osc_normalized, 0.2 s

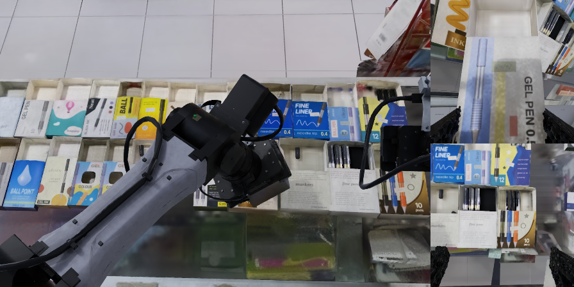R 315 -258 206, 44 -1 -90, -2 -100 0, 94. L 266 -19 180, 11 -40 -91, 34 -84 42, 63. Camera -16 19 846, 47 6 -88, 3 -100 -5

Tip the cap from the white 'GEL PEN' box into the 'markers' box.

[0.000, 0.000, 0.000, 0.000, 0.000, 0.000, -1.00, -0.044, 0.136, -0.067, 0.098, -0.094, -0.036, -0.22]
